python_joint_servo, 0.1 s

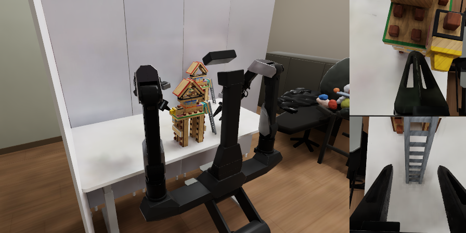R joints 10 93 -40 18 52 -71, 213 -164 107, 2 81 -59, 100 -3 -1, 50. L joints -16 86 -67 43 -44 56, 226 147 213, 9 -77 -63, -99 -12 0, 0. Camera -638 602 613, 79 -45 -41, -49 -87 0
right.servo_j([0.167, 1.624, -0.694, 0.319, 0.901, -1.232])
right.gripper.move(0.050)
left.servo_j([-0.280, 1.493, -1.172, 0.754, -0.770, 0.980])
left.gripper.move(0.000)

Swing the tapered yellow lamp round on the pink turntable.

right.servo_j([0.140, 1.604, -0.722, 0.378, 0.907, -1.260])
right.gripper.move(0.052)
left.servo_j([-0.281, 1.496, -1.173, 0.758, -0.774, 0.983])
